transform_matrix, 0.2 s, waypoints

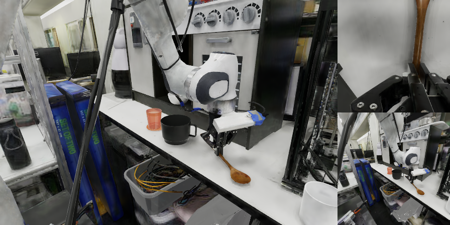R 603 -64 18, 9 3 -100, -83 56 -6, 10. Camera 56 -342 400, 68 64 -36, 68 -74 -4
matrix: -0.557 -0.826 0.088 0.603 -0.827 0.562 0.031 -0.064 -0.075 -0.055 -0.996 0.018; gripper: 0.010

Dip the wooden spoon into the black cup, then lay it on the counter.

matrix: -0.546 -0.831 0.102 0.607 -0.832 0.552 0.049 -0.063 -0.097 -0.058 -0.994 0.016; gripper: 0.000
